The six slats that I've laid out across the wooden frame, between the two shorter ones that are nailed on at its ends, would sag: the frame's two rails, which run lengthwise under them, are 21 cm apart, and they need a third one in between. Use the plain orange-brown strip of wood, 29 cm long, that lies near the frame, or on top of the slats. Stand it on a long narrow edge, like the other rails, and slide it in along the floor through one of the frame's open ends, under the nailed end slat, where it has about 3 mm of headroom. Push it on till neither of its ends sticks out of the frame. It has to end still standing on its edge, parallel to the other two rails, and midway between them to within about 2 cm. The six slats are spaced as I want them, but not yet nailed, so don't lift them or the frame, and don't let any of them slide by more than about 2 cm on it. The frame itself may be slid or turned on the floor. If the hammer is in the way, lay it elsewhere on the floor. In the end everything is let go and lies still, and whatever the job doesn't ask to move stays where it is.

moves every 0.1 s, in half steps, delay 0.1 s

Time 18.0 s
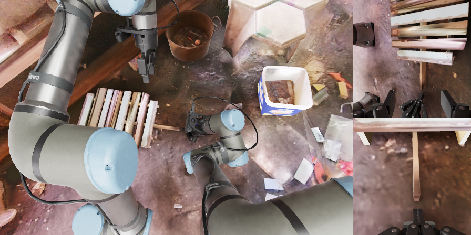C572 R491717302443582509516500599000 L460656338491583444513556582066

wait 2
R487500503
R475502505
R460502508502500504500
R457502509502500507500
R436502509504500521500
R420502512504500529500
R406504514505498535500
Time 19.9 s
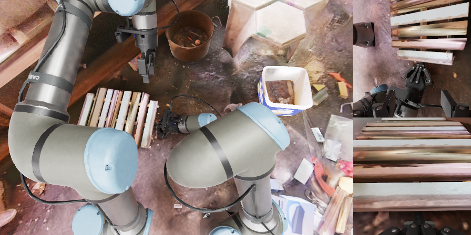C572 R453718308419557513516500599000 L460656338491583444513556582066

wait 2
R519500495
R540500492
R570494487500500497540
R581484486501500496540
R583458487498500483540
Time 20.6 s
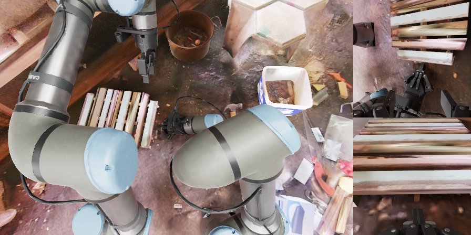C572 R461718307420558513516501599007 L460656338491583444513556582066

R574438488497500475540
R555438493497500475540
R541456494498500483540
R518480497499500492538
R508488499500500497526
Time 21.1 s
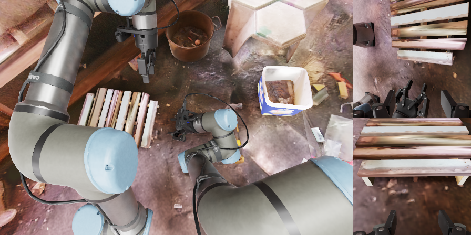C572 R475708304430570511516500599067 L460656338491583444513556582066

R500498500500500500514
hold
hold
hold
hold
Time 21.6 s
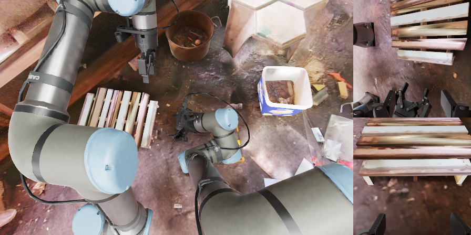C572 R475708304430571511516500599087 L460656338491583444513556582066

hold
hold
hold
hold
hold
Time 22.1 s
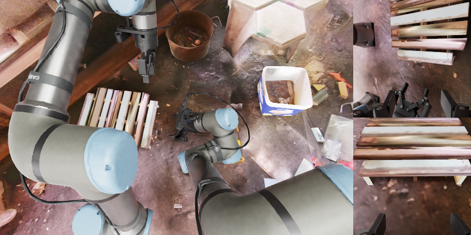C572 R475707304430571511516500599087 L460656338491583444513556582066

hold
hold
hold
hold
hold
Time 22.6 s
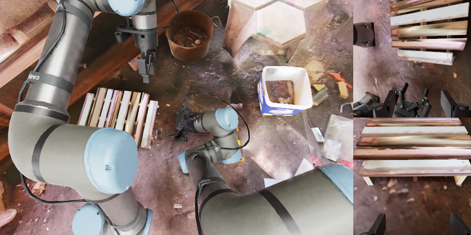C572 R475707304430571511516500599087 L460656338491583444513556582066

done
